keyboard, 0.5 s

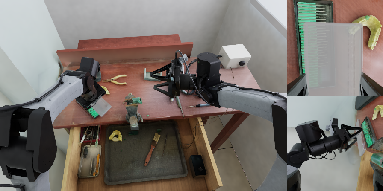R 44 509 440, -97 17 19, 19 97 13, 85. L -216 651 457, -10 93 36, 69 -20 70, 58. Camera 727, 0 81 59, 100 0 0

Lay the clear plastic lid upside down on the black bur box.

L> a12 f17 w12 k6 j7 x10
